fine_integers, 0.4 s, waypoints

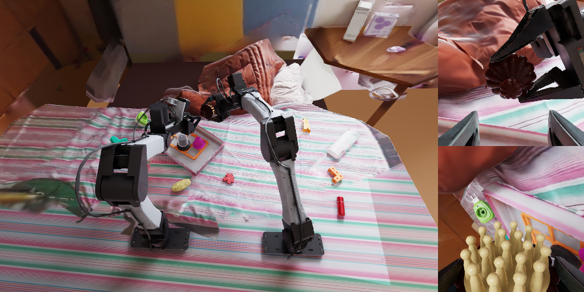R 508 94 115, 13 81 -56, -62 -38 -69, 67. L 440 146 156, 77 -52 -38, -49 -85 18, 53. Camera -160 4 842, 56 4 -83, 4 -100 -2
50777,9369,11466,-20326,7881,2374,6680,43953,14603,15592,22546,-4607,14304,5325

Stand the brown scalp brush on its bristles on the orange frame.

50783,9351,11303,-20357,7867,2368,5013,43808,14605,15310,22571,-4609,14204,5292
